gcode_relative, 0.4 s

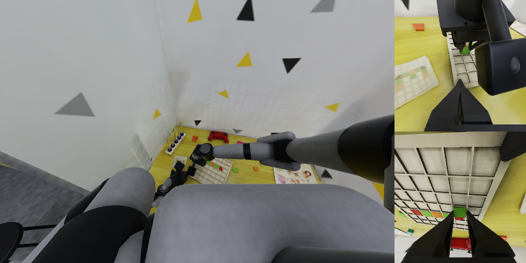R 408 31 24, 14 -23 -96, 50 86 -13, 27. L 339 115 21, 59 -64 -49, -67 -73 14, 0. Base. Camera 63 61 664, 69 0 -72, 0 -100 0

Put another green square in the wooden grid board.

T1 G91 G1 X-2.8 Y7.4 Z0.6 A0.5 B0.1 C0.4 S38.3
